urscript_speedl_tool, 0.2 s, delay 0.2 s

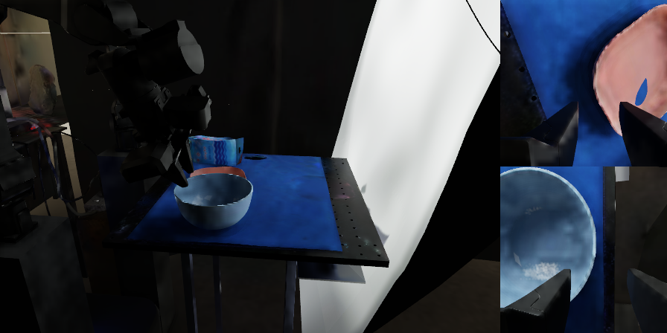R -105 213 508, 35 92 18, -10 23 -97, 33. L -176 268 813, 45 87 -18, 81 -49 -32, 24. Camera 354, 0 37 93, 100 0 0

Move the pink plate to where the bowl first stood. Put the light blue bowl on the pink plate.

speedl(in_tool([0.001, -0.001, 0.123, 0.00, -0.01, 0.00]), a=5) # right
rq_move(155) # right
speedl(in_tool([-0.002, 0.000, 0.130, 0.00, 0.00, 0.00]), a=5) # left
rq_move(183) # left
